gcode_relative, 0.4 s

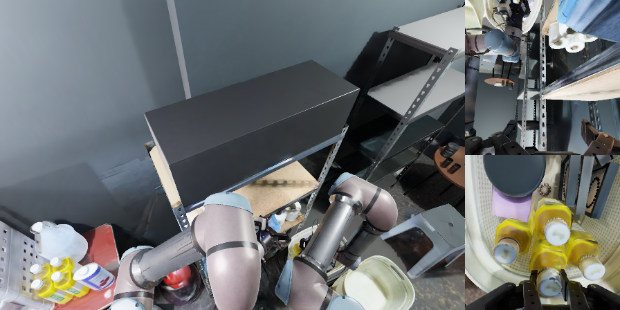R 393 -405 -463, -19 33 -93, -87 -49 0, 33. L 349 -191 81, 69 -65 -30, 69 73 0, 87. Camera -80 -4 989, 66 1 -75, -1 -100 -2

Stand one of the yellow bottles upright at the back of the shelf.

T1 G91 G1 X0.0 Y0.2 Z1.2 A0.0 B-0.1 C-0.1 S0.1
